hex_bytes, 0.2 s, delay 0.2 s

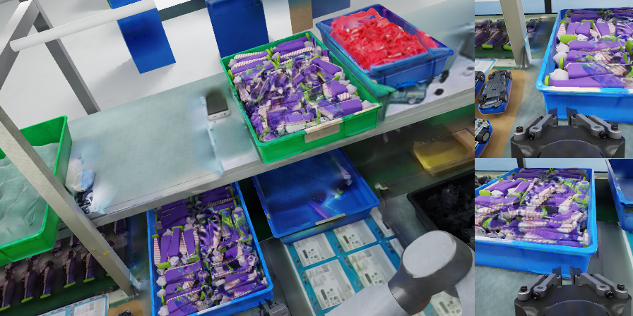R -153 1037 516, -36 55 75, 90 0 43, 14. L -423 1039 453, -28 55 78, 94 1 33, 14. Camera 1096, -15 66 73, 98 22 0

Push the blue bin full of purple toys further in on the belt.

83A815863800800800D7483D80A861800800800D66
